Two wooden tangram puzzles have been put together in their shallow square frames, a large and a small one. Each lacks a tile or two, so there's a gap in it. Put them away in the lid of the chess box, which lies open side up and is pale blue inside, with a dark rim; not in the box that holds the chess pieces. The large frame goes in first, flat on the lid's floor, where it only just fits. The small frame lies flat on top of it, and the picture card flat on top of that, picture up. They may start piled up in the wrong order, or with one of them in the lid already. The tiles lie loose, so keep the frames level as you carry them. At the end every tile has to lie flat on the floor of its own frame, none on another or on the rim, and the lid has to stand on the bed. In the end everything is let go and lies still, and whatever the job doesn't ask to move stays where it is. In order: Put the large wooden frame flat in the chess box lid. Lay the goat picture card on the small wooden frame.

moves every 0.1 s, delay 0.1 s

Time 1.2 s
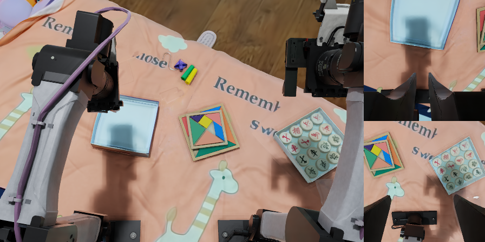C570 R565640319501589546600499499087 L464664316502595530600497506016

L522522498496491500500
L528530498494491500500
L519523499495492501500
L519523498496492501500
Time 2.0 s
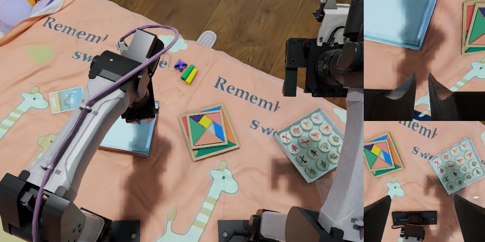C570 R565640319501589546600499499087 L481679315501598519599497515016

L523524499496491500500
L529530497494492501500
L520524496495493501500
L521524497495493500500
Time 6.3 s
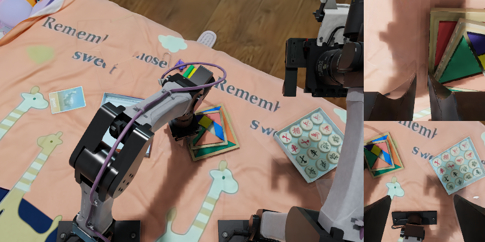C570 R565640319501589546600499499087 L506716312499600499595501531016

L509498503500500495500
L509498503500500495500
L507498502500500496500
L504498501
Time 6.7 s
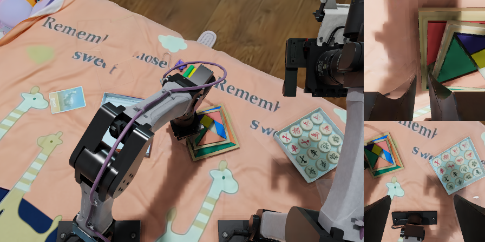C570 R565640319501589546600499499087 L508716313503600500595497531016

L502498501
L502498501
L501498501
L501498502
L501498502
L501498501
L501499501
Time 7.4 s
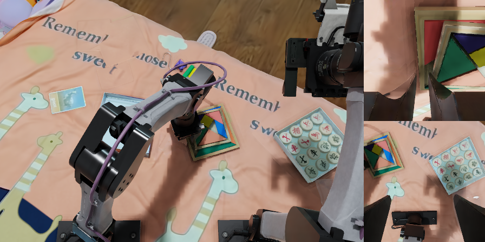C570 R565640319501589546600499499087 L509716313504600499595496531016

L501499501
L501499501
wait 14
L500501501
L499502502500500501500
L498504501
L498505500
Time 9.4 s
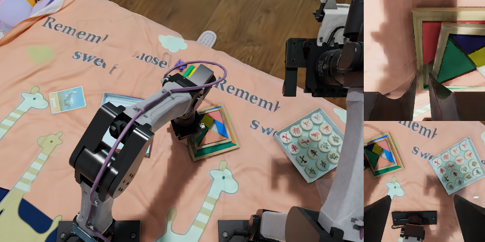C570 R565640319501589546600499499087 L509716313505600500595495531016

L499505500
L499505499
L498505499
L498505499
L498505499
L498504499
L499502499
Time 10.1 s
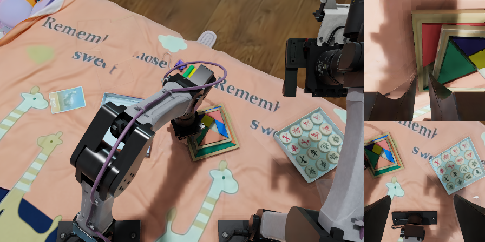C570 R565640319501589546600499499087 L509717313504600500595496531016

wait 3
L498501499500500502500
L497502499
L497503499
L497503500499500502500
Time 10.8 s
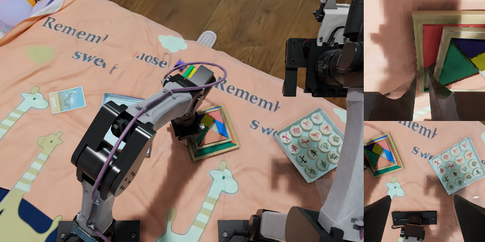C570 R565640319501589546600499499087 L509717313504600499595496531016

L497503500
L498502500
L498502500
L498502500
L498502500
L498502500
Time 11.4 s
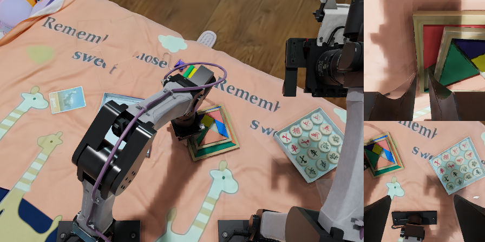C570 R565640319501589546600499499087 L509718313504600499595497531016

L498502500
L498501500
L498502500
L498502500
L498501500500500501484
L498501500500500501484
L498502499500500501493
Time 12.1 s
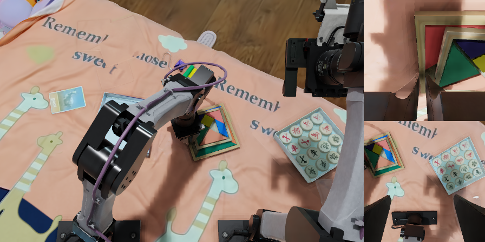C570 R565640319501589546600499499087 L509718313503600498595497531008

L498502499500500501493
L498502499500500501493
L498502499
L498502499
L500494502502500499493
L502486504504500498493
L501483503504500498493
L501480502503500499493
L500475502502500500493
L500471502501500500493
L505473505502500497493
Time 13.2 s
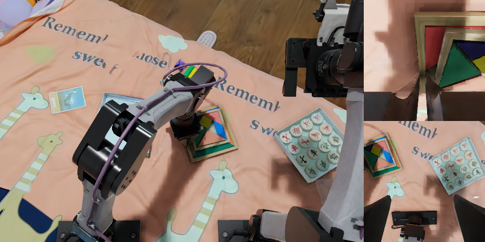C570 R565640319501589546600499499087 L507717312499600496595502531008

L510476508504500494493
L512478508504500493493
L512478506504500493493
L513478506504500493493
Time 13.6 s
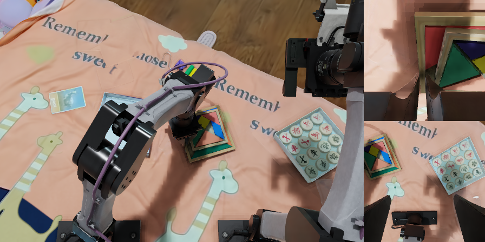C570 R565640319501589546600499499087 L505716312496600496595505531008

L513479506504500493493
L511480506503500493493
L509483504502500494493
L507489501501500495493
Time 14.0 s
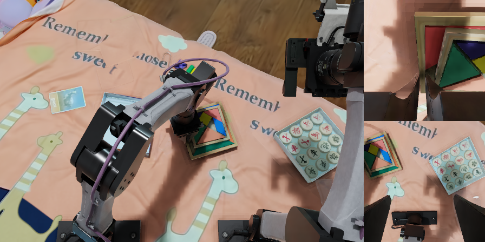C570 R565640319501589546600499499087 L507712314499600498595502531008

L504495499
L501500498
hold
hold
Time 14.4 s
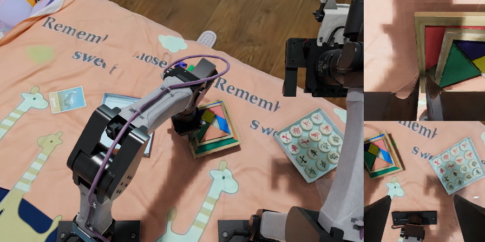C570 R565640319501589546600499499087 L508710314502600499595498531008

L499501499
L498501499
hold
hold
hold
L499501499
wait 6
L488496502501502501493
L478491504501505502493
L468486507502507502493
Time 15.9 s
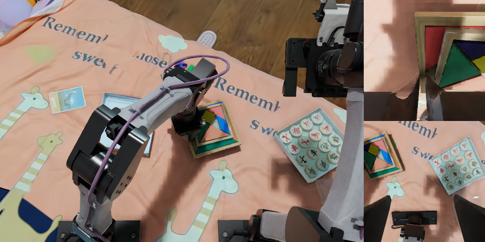C570 R565640319501589546600499499087 L508709314503600499595498530008

L462485510503508502493
L456489511503510503493
L453494510503511504493
L463498506502510504493
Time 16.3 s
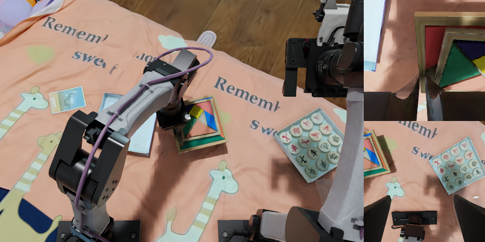C570 R565640319501589546600499499087 L497704316503600502597497524008

L463500506501510504493
L460501507502511504493
L463502507502510504493
L460501508502511504493
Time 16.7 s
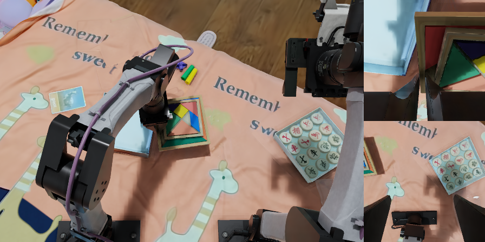C570 R565640319501589546600499499087 L485703318501600503599499515008

L459501510503512504493
L463502509502510504493
L461502509502511504493
L459502510502512504493
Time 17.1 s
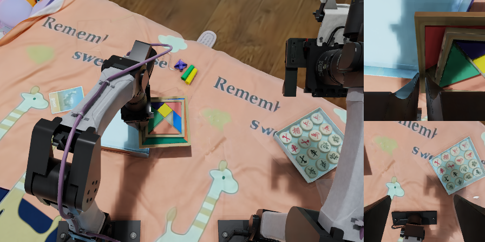C570 R565640319501589546600499499087 L474703320499600505600501506008

L463502508502510504493
L463501508502510504493
L467501507502510503493
L468501507502509503493
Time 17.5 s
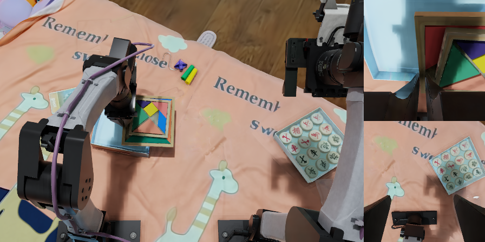C570 R565640319501589546600499499087 L463703322497600507600503497008

L473502506501508503493
L477503505501507503493
L481504504501506503493
L483505503501504503493
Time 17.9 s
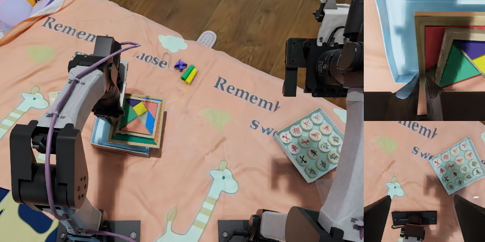C570 R565640319501589546600499499087 L455703324497600509599504490008

L485505502500503502493
L485505502500502502493
L486505502500502502493
L486505502
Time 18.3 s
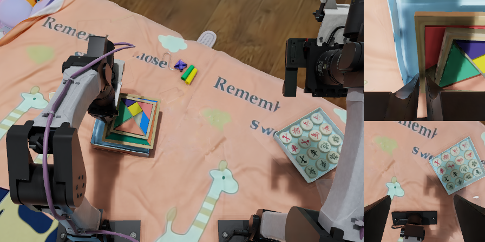C570 R565640319501589546600499499087 L452704325496599510599505486008

L488505501500502502493
L491505501
L494505499
L495504499
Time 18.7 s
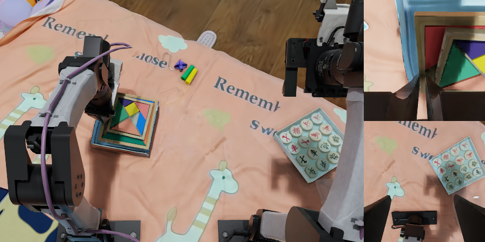C570 R565640319501589546600499499087 L450704325496599511599506484008

L495504500
L495503500
L495503500
L497503499
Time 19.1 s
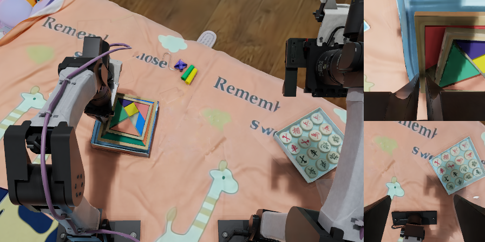C570 R565640319501589546600499499087 L449704325495599511598507484008

L498502500
L500502499
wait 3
L499504501
L499506501499500501493
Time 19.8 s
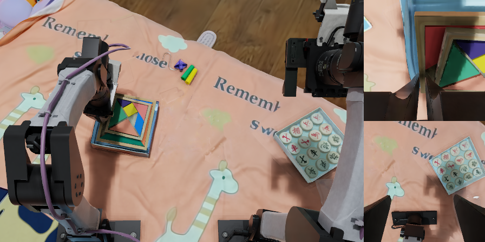C570 R565640319501589546600499499087 L448705325494599511599507484007

L498508501
L498511500497500502493
L498513499496500501493
L499514499495500501493
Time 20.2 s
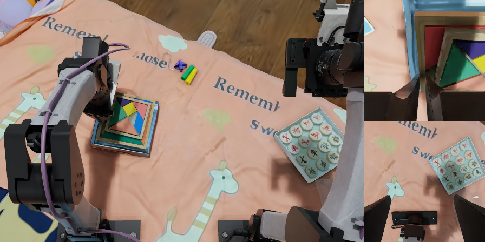C570 R565640319501589546600499499087 L448706326493599511598508485007

L499511500496500501493
L499511500497500501493
L500511502
L500510501498500500493
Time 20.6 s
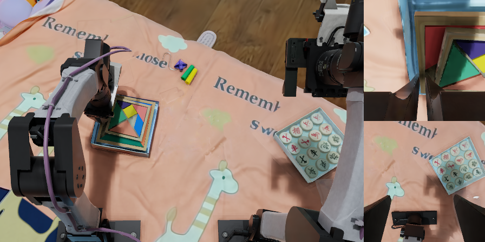C570 R565640319501589546600499499087 L448709326493599509598509484007

L500512498496500500493
L500513498495500500493
L500511498496500500493
L500511500497500500493
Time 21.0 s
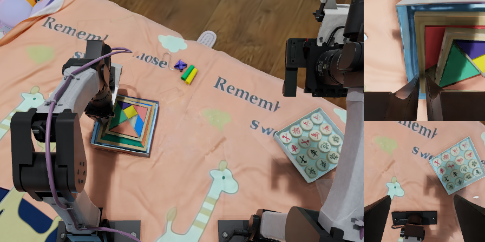C570 R565640319501589546600499499087 L448711326493600507598508484007

L500510501497500501493
L499511500
L500510500
L500509501
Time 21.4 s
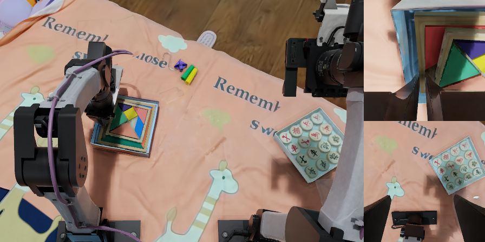C570 R565640319501589546600499499087 L447713325492600505598508484008

L500510501
L500511501
L499510501
L499510500
L500509500
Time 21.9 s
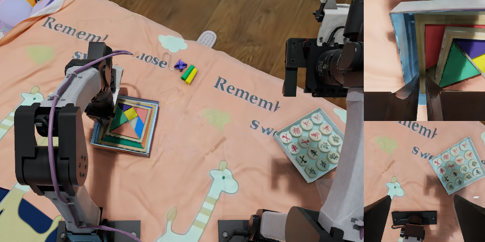C570 R565640319501589546600499499087 L447714326492600504598508484008

L500509500
L500509500
L499509500
L499507500
L500500500500500500493
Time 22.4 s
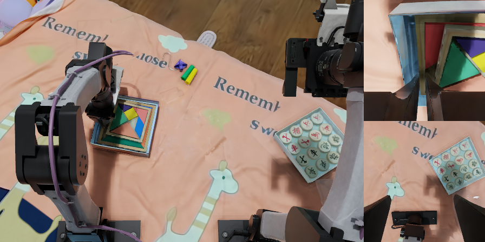C570 R565640319501589546600499499087 L447714326492600504598508484008

hold
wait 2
L500500500500500500514
L500500500500500500505
hold
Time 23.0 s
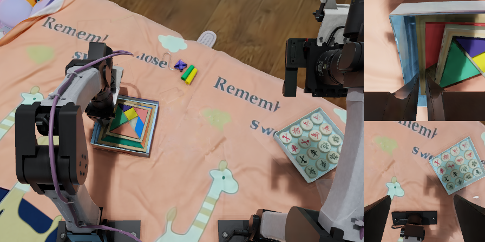C570 R565640319501589546600499499087 L447714326492600504598509484012

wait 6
L501493502503500500500
L501485505505500499500
L501476505506500499500
L501466506508500499500
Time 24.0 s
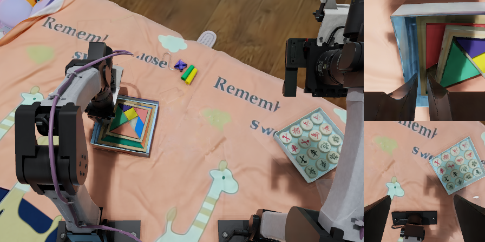C570 R565640319501589546600499499087 L447714326492600505598509484013

L496459509506507499500
L491456513503513499500
L486466519502520500500
L485477522501524500500
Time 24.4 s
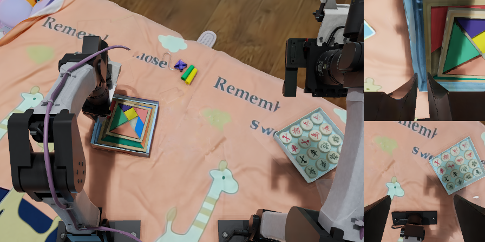C570 R565640319501589546600499499087 L445706326492600505597509478012

L485487519499526500500
L484492518497527500500
L484494517497528500500
L484493519499528500500
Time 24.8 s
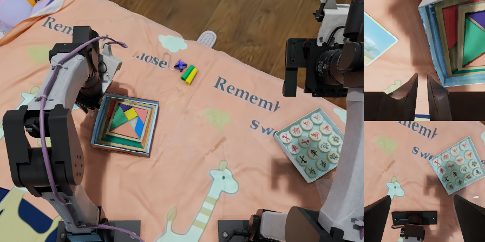C570 R565640319501589546600499499087 L439704331492600505589509456012

L484492520500528499500
L484492519500528499500
L484492519499528499500
L485493519499529500500
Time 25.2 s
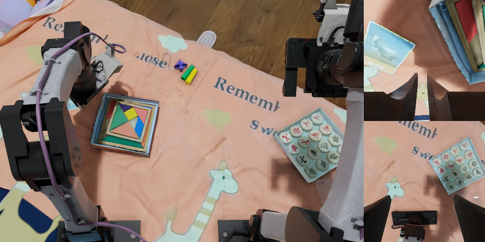C570 R565640319501589546600499499087 L433703335493600504575508435012

L485494520500529500500
L485494520500529500500
L485495520500527499500
L487495519500525499500
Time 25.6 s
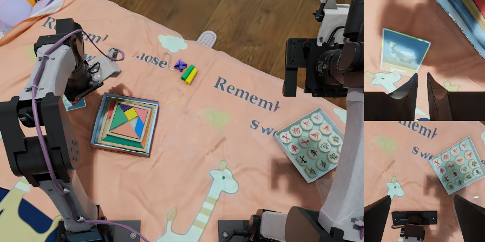C570 R565640319501589546600499499087 L427704339493600504555507417012

L490495515500521499500
L494497513500516499500
L497499511501512499500
L498501510501510498500
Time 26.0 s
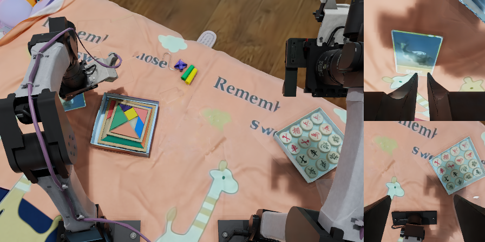C570 R565640319501589546600499499087 L423705341493600503539506408012

L498502508501508498500
L498503509501507498500
L499503507501506498500
L501501506501504498500
